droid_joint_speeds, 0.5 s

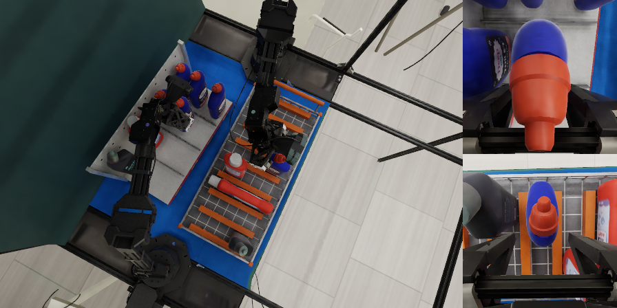R joints 14 14 -16 23 84 -75, -189 -45 237, -41 2 -91, 3 100 1, 62. L joints 22 25 -22 -7 73 27, 173 -36 176, -1 -28 -96, -100 7 0, 43. Camera -139 164 1029, 9 -19 -98, -90 -44 0

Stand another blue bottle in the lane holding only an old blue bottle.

[0.02, 0.01, 0.11, 0.01, -0.12, -0.03, 0.00, 0.01, 0.00, 0.06, -0.01, -0.06, 0.02, 1.00]
